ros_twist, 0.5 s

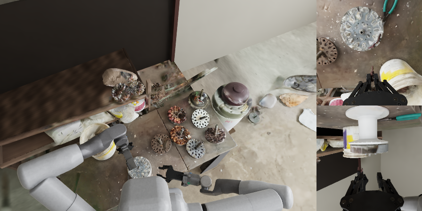R 227 -44 164, 33 91 -24, -94 34 0, 32. L 337 127 236, -1 0 -100, -38 92 1, 7. Camera 19 -29 1276, 50 -3 -87, -9 -100 -1

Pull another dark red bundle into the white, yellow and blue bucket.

right_twist: {linear: {x: 0.000, y: 0.000, z: 0.000}, angular: {x: 0.00, y: 0.00, z: 0.00}}
right_gripper: {position: 0.032}
left_twist: {linear: {x: 0.050, y: 0.111, z: 0.019}, angular: {x: -0.01, y: 0.00, z: 0.02}}
left_gripper: {position: 0.000}
